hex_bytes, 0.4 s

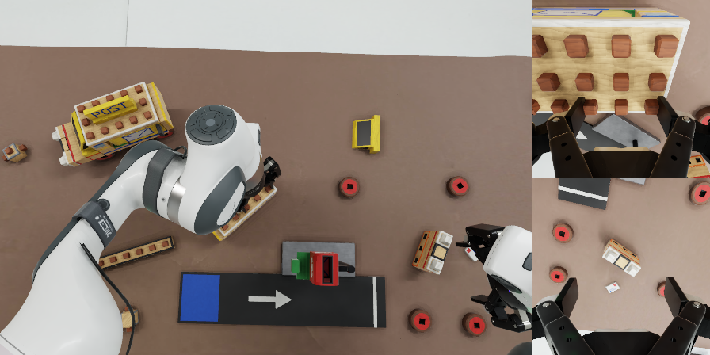R 353 587 -65, 0 100 1, -19 -1 98, 87. L -3 775 74, 17 96 -20, 75 0 66, 78. Camera 878, 2 99 15, 100 -2 0

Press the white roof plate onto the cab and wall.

80080080080080080000078B82266E7C7812807839
